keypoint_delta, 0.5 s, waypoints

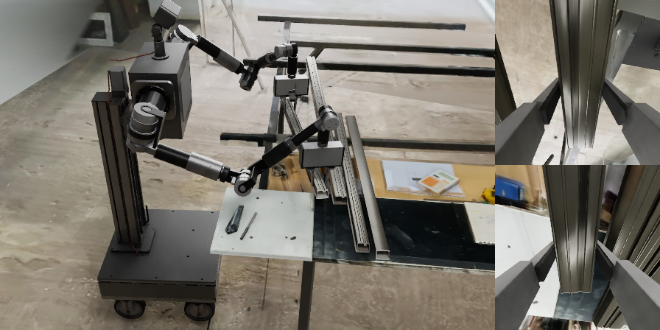R 264 1174 1605, -1 100 0, 99 1 12, 40. L 194 1177 2172, -1 100 -1, -99 -1 -12, 40. Base. Camera 1241, 0 56 83, 100 0 0

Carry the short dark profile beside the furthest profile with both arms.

R497502397538501511459500493 L615502400538501510459500492 B500500498
